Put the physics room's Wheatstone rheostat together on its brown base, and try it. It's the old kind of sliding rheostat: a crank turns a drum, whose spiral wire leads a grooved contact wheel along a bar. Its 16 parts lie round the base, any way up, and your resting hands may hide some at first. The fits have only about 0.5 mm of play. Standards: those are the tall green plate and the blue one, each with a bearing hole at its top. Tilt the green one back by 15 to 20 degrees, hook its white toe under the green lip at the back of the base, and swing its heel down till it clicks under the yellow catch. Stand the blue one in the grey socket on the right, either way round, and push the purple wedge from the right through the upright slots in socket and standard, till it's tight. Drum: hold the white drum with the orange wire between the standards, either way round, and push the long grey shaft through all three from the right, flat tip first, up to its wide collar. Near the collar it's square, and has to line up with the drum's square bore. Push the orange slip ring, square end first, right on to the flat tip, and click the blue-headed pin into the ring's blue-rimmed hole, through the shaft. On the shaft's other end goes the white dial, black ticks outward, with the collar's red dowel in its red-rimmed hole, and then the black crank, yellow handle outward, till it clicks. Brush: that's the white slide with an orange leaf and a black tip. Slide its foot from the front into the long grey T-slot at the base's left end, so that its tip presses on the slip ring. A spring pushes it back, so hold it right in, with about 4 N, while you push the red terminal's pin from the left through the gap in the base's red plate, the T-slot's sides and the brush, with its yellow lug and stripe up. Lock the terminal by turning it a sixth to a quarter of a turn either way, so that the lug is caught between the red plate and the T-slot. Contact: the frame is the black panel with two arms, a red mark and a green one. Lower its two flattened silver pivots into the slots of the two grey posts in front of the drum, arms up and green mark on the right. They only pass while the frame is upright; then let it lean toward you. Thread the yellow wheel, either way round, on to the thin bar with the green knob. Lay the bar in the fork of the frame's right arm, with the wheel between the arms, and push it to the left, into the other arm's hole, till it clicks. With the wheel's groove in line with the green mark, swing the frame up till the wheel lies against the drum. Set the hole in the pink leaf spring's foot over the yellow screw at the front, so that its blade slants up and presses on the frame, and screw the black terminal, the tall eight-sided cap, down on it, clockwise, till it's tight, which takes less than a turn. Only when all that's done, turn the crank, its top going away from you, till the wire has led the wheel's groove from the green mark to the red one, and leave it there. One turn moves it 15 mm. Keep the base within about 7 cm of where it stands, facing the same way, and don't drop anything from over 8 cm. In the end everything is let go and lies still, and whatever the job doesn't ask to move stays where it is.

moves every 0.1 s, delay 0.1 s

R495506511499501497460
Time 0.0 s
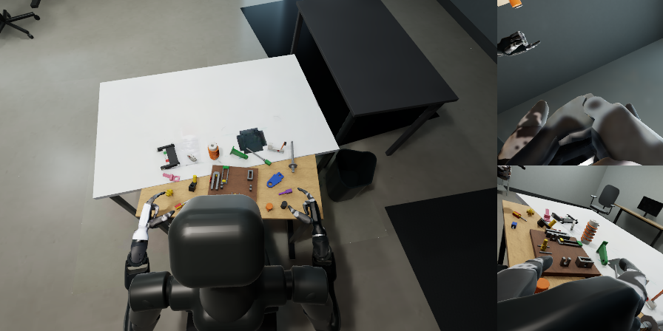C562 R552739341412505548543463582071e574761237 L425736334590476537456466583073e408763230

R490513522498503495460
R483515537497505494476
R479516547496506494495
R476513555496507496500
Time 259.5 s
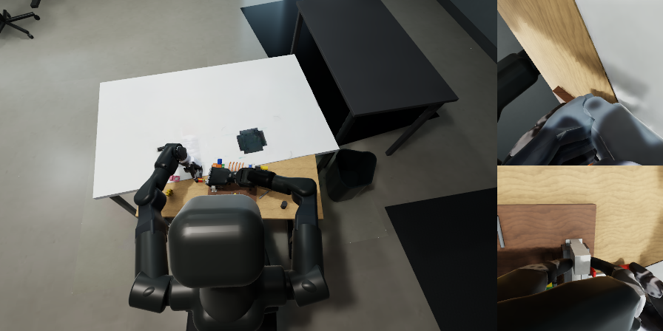C562 R464767365478598498402478504016e557713338 L447774378547550427529569566021e415717331

R501500502 L504498501
R501500502 L505498501
R501500502 L506498501e499492503
R501500502 L508498500e500491503
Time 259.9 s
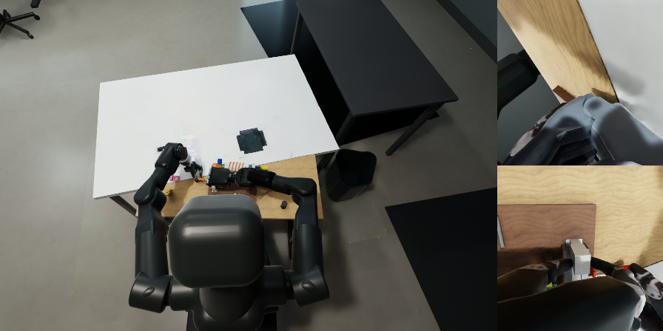C562 R464767365478598498402478504016e557713338 L447774378548550428528569566021e415716332

R501500502 L500500500500500500490
R501500502
R501500502
R501500502
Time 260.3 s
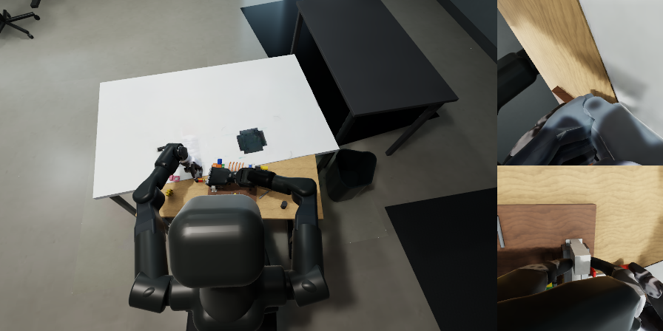C562 R464767365478598498402478504016e557713338 L447774378547550428527570566021e415715332

R501500502
R501500502
R501500502
R501500502 L502498501
R501500502 L504496502501501499490
R501500502 L505495501
R501500502 L505494500
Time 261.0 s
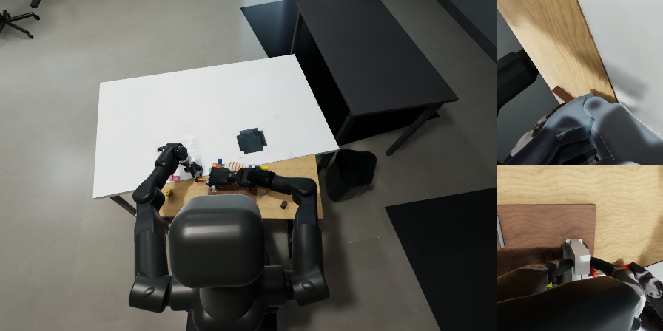C562 R464767365478598498402478504016e557713338 L447774378548550428528569566021e415715332

R501500502 L504497499
R501500502 L500500499e495492501
R501500502 L500501500e497491502
R501500502 L496501502
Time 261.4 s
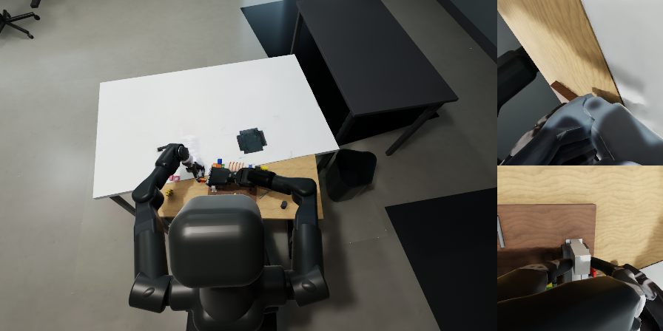C562 R464767365478598498402478504016e557713338 L450774378548550428530568567021e414714332

R501500502 L496500503
R501500502 L497500503
R501500502 L497499503
R501500502 L497497504
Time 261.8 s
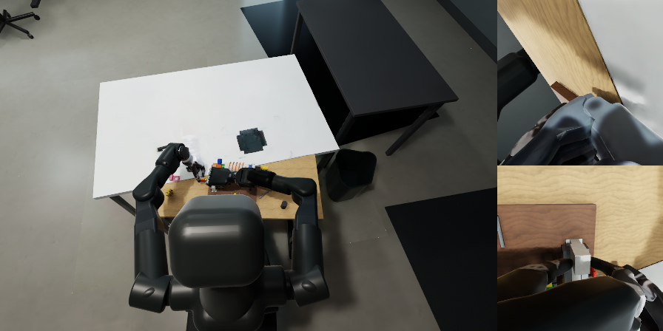C562 R464767365478598498402478504016e557713338 L450774378547550427531568566020e415712333

R501500502 L497496502
R501500502 L497495501
R501500502 L497496499e493489501
R501500502 L497497498e492489500
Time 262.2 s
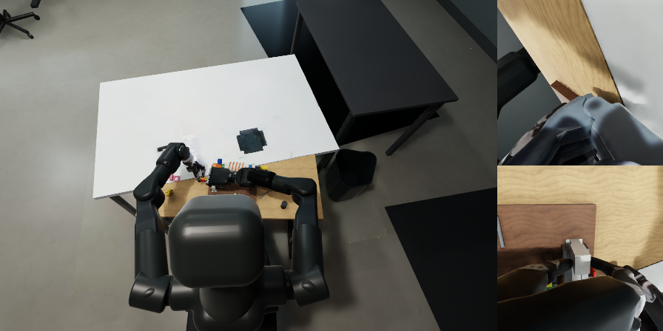C562 R464767365478598498402478504016e557713338 L451774378548549428530568566020e415712333

R501500502 L494498498
R501500502 L494500499
R501500502 L495501500
R501500502 L495503501
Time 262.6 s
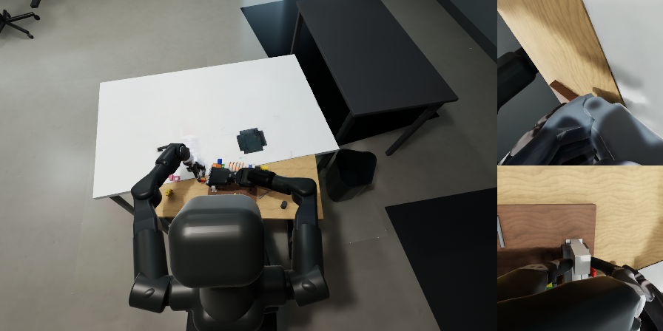C562 R464767365478598498402478504016e557713338 L451774378547551428530568567020e414710333

R501500502 L497502502
R501500502 L497501503
R501500502 L498499502
R501500502 L498497500e497491501
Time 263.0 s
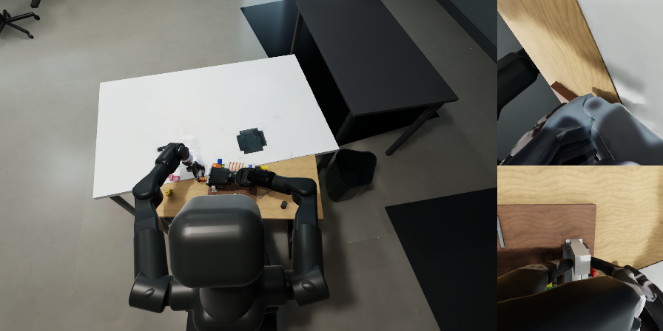C562 R464767365478598498402478504016e557713338 L450774378547550427531568566020e415710334

R501500502 L497498500e497491501
R501500502 L494498501
R501500502 L494498501
R501500502 L496498501
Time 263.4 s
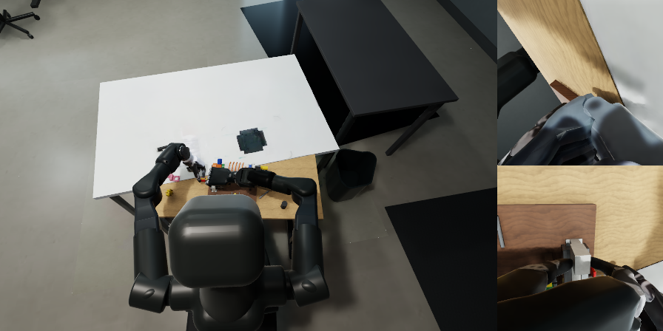C562 R464767365478598498402478504016e557713338 L451774378547550427530568567020e415708334

R501500502 L496499501
R501500502 L496499501
R501500502 L496499501
R501500502 L497499501
R501500502 L498499500
R501500502
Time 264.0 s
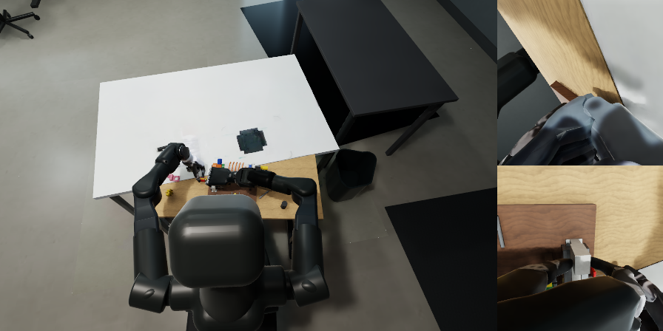C562 R464767365478598498402478504016e557713338 L450774378547550428530568567020e415708334

R501500502
R501500502
R501500502
R501500502 L503500500
R501500502 L506500500
R501500502 L507500500
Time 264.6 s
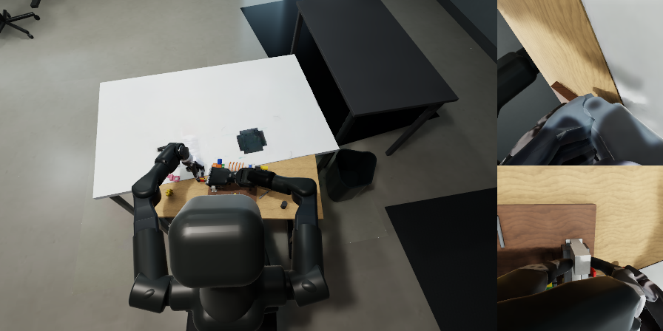C562 R464767365478598498402478504016e557713338 L450774378548550428529569567020e414708334

R501500502 L509500499
R501500502 L510500499
R501500502 L511500499
R501500502 L511500500
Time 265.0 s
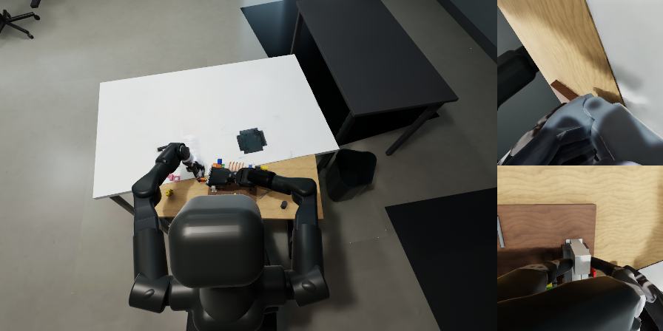C562 R464767365478598498402478504016e557713338 L450773378548550428528569567020e415708334

R501500502 L511500500
R501500502 L513500500
R501500502 L513500499e506494503
R501500502 L513500499e506494503
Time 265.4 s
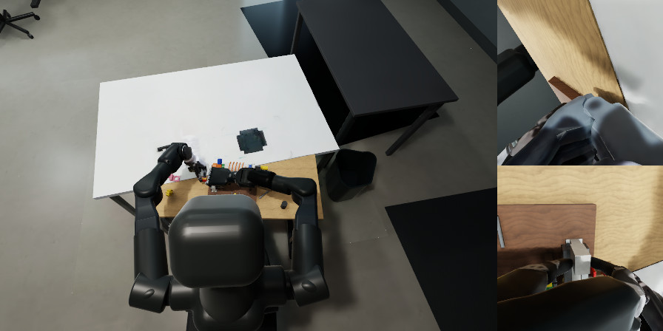C562 R464767365478598498402478504016e557713338 L454774378548550428528569567020e416707335

R501500502 L509499500
R501500502 L508500500
R501500502 L508500500
R500500502 L508500500
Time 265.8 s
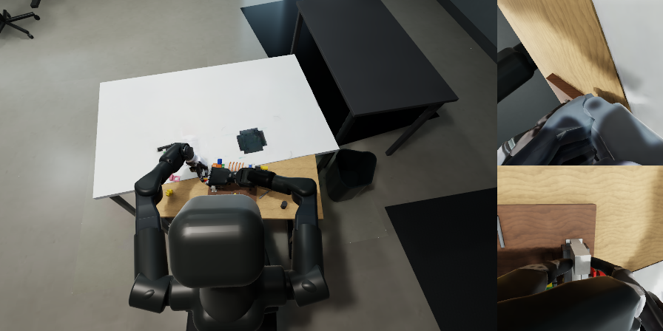C562 R464767365478598498402478504016e557713338 L454773378547551428528569567020e417706335

R501500502 L500500500500500500490
R501500502
R501500502
R501500502 L502500500
R501500502 L505501499500501499490
R501500502 L507501498500502498490
R501500502 L507501498
R501500502 L508500498
R501500502 L508500499
R501500503 L507501499
R501500502 L507500499
R501500502 L507500499
R501500502 L507500499
R501500502 L506500499
R501500502 L506500499
R501500502 L506500499
R501500502 L505500499
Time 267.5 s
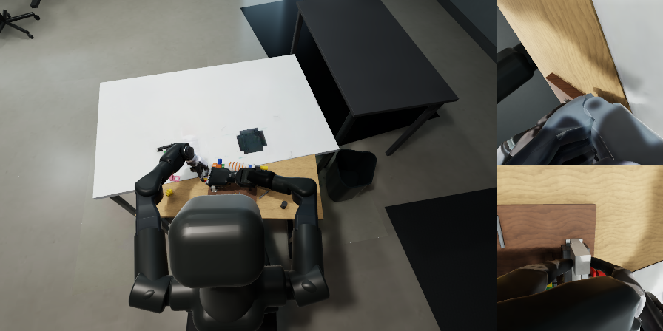C562 R464767365478598498402478504016e557713338 L455774378547551428528569567020e417706335

R501500502 L504500499
R501500502 L503500499
R501500502 L502500500
R501500502 L502500500
R500500501500500500524 L502500500
R500500500500499500524
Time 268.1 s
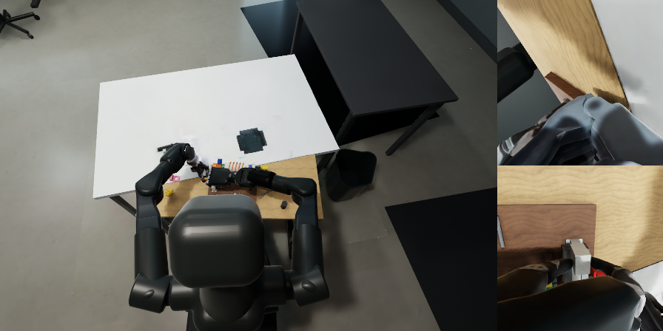C562 R464767365478598498402478504017e557713338 L455774378547550428529569567020e417706335

R500500500500500500515 L502500499
R496498493499498501505 L502500499
R494491490499497501500
R495485490499497501500
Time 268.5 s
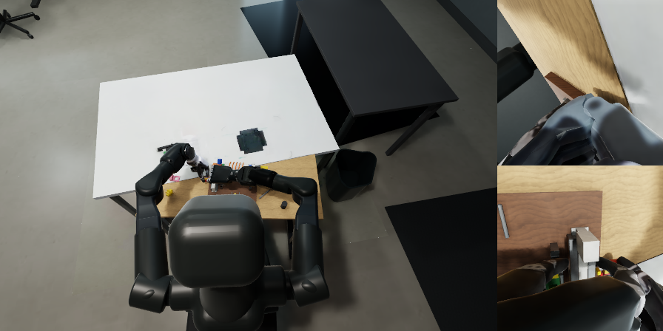C562 R466768368480598500402480507029e557712338 L455774378547550428529569567020e417706335

R497475491499497501500
R498469492499497502500e506475506
R511466493494501508500e523480500
R525468495490506512500
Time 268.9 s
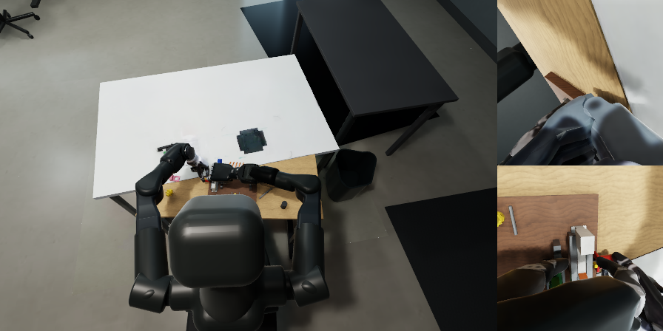C562 R468757367477597497403477508030e563708338 L455774378547550428529569567020e417706335

R539478497487511516500
R545487496487513518500
R547492495487514519500
R546494494487514519500
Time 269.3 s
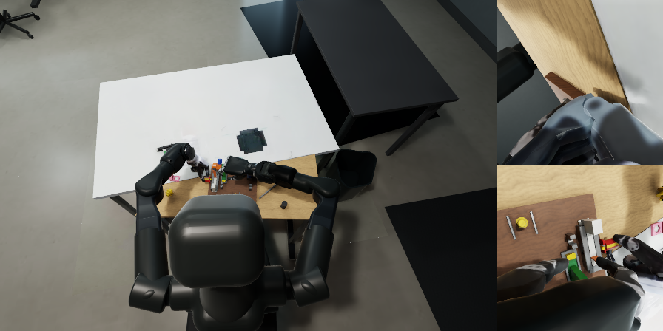C562 R481749369457590489412461527030e577708333 L455774378547550428529569567020e417706335

R544494496489515520500
R542495497491515520500
R542496497492516520500
R542497497493517520500
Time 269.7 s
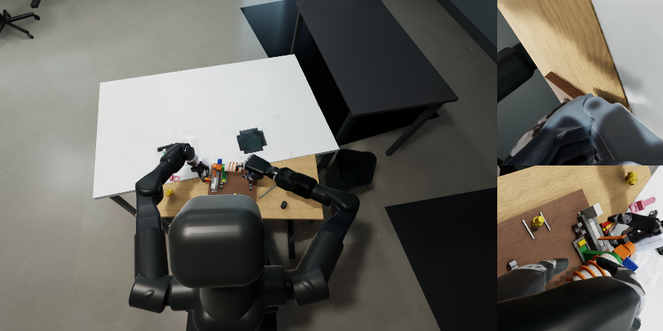C562 R499744373430571492436444553030e594715320 L455774378547550428529569567020e417706335

R545498495494517520500
R547500492494517520500
R553501486494517519500
R557502480493517519500
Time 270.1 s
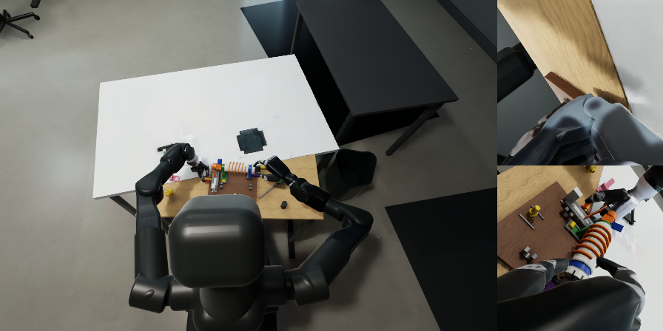C562 R518741375415551509468435569030e605720306 L455774378547550428529569567020e417706335

R556502474492515517500e527508446
R552502469491512515500e525503447
R540501469492508512500
R530501472494505509500
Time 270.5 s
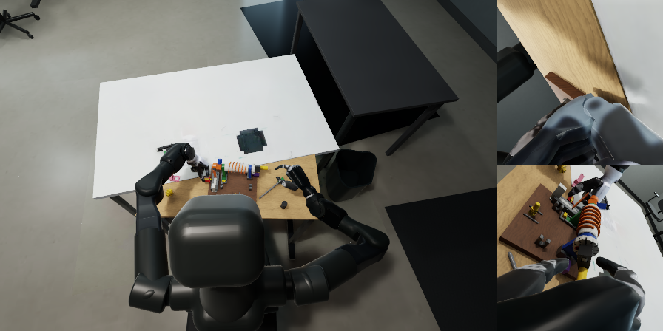C562 R539741368410537522494438579030e614721290 L455774378547550428529569567020e417706335

R519497478496502507500
R513495482497501507500
R505495488498500505500
R498496492499499504500
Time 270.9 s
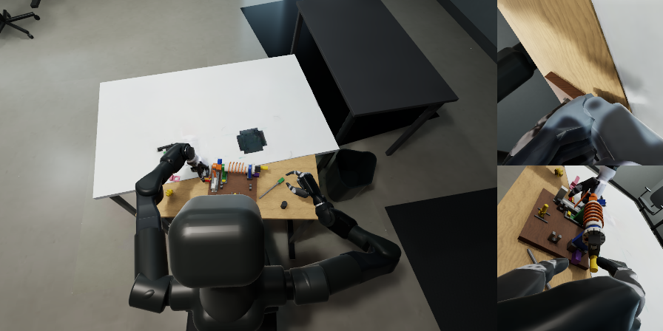C562 R547741363409534524500442581030e618718283 L455774378547550428529569567020e417706335

R494495495500499503500
R494495496500499503500
R494494496501499504500
R495495497500499503500
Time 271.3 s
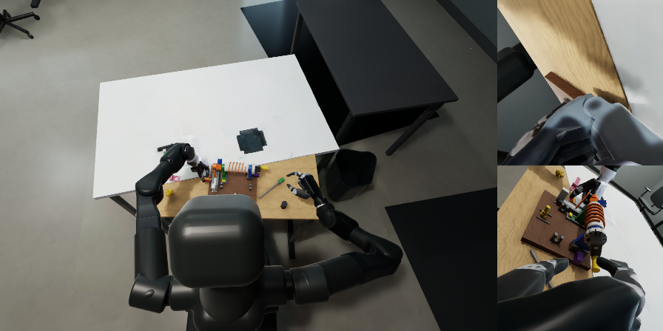C562 R547740362409533524500442581030e618717282 L455774378547550428529569567020e417706335

R495497498
R496498498e499505498
R498499499e499505498
hold
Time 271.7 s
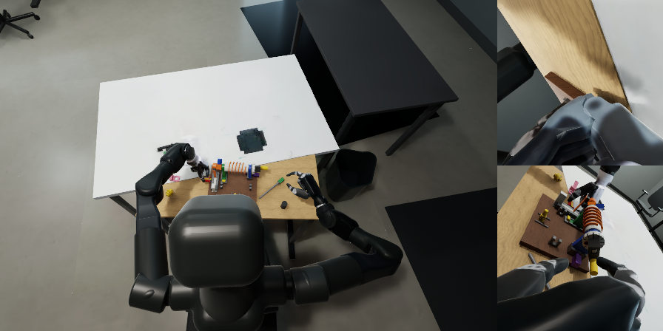C562 R546739362408531524501442581030e618718281 L455774378547550428529569567020e417706335

R498501499
hold
hold
hold
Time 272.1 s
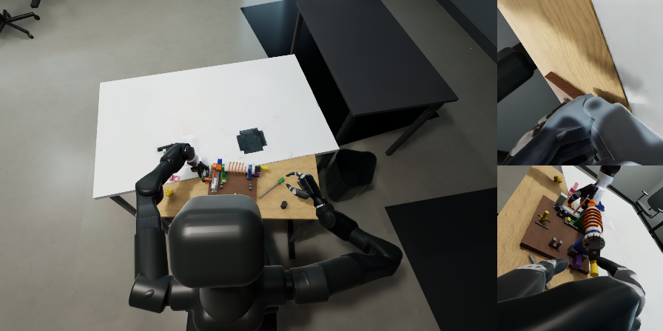C562 R546739362408531523501442581030e618718281 L455774378547550428529569567020e416706335

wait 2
L502500499508500499490
L502500499515500499490
L500500498519501498490
L499500497519501497490
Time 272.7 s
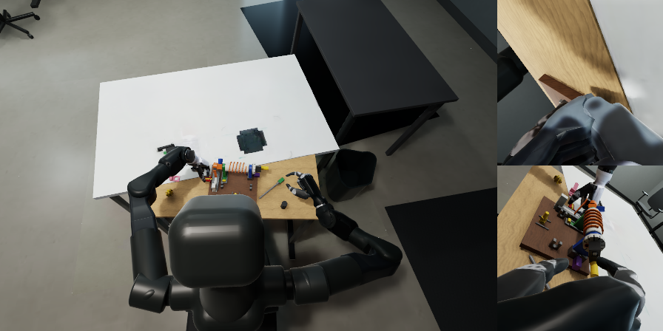C562 R546739362408531523501442581030e618718281 L456774378547562437528557577020e408705332

L499500497520501497490
L499501496519501498490
L499501495519501498490
L498500496520503501490
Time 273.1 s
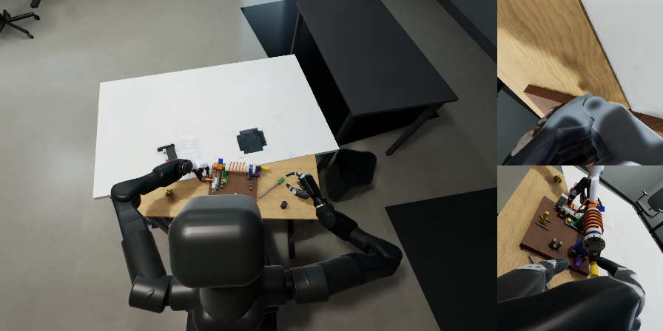C562 R546739362408531523501442581030e618718281 L456774378552574457528533590020e400700329

L499497497520504502490
L499498497519504501490
L500499496519503501490
L500501494518502501490e519484508
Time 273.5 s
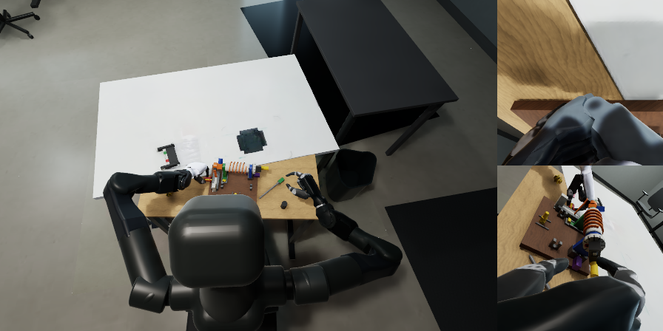C562 R546739362408531523501442581030e618718281 L456774378552583480529506596020e402689331

L500501494518503501490
L501502494518504501490
L500503494517503500490
L501503493517503500490
